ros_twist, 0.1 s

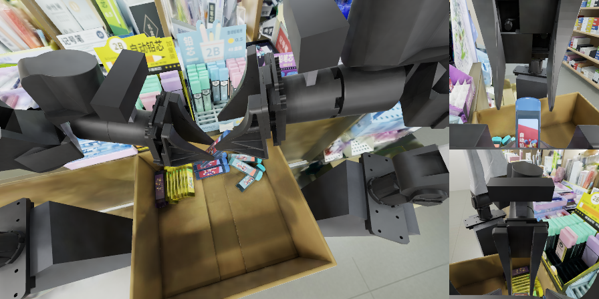R 109 -48 301, 18 94 -30, 98 -19 0, 55. L 110 -18 245, -17 -97 -18, -98 18 1, 27. Camera -42 -28 519, 48 -7 -88, -14 -99 0

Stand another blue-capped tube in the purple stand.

right_twist: {linear: {x: -0.001, y: -0.004, z: -0.012}, angular: {x: -0.05, y: 0.02, z: 0.01}}
right_gripper: {position: 0.056}
left_twist: {linear: {x: 0.000, y: 0.000, z: 0.000}, angular: {x: 0.00, y: 0.00, z: 0.00}}
left_gripper: {position: 0.017}
